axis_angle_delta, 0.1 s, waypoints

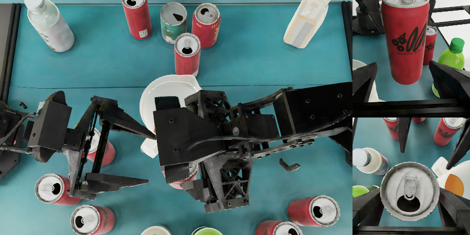R -85 2 300, -9 54 -83, 99 17 0, 56. L -73 58 272, -17 -96 -21, -99 17 1, 64. Camera -165 6 807, 28 1 -96, 0 -100 -1

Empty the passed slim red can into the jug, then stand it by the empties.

right position: 0.1 0.0 1.1; rotation: 0.99 0.14 0.03 1.6; gripper: 4.3
left position: 0.0 0.0 -0.1; rotation: 0.62 0.51 0.60 0.2; gripper: 6.5
